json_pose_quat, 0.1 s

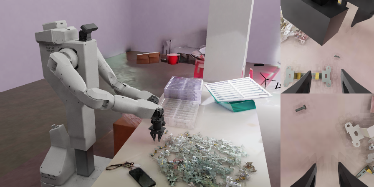R 686 -144 28, 0 -1 -100, 99 -14 0, 31. L 665 -17 52, 36 -63 -69, -87 -50 0, 42. Base. Camera 1059 -1595 912, -30 89 -34, 95 32 0
{"right": {"position": [0.686, -0.144, 0.028], "rotation": [0.003, 0.756, 0.655, -0.001], "gripper": 0.031}, "left": {"position": [0.665, -0.017, 0.052], "rotation": [0.197, 0.796, -0.462, 0.338], "gripper": 0.042}, "base": [0.000, 0.000, 0.000]}

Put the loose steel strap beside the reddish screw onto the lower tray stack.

{"right": {"rotation": [0.004, 0.756, 0.654, -0.001]}, "left": {"position": [0.666, -0.019, 0.047], "gripper": 0.043}}
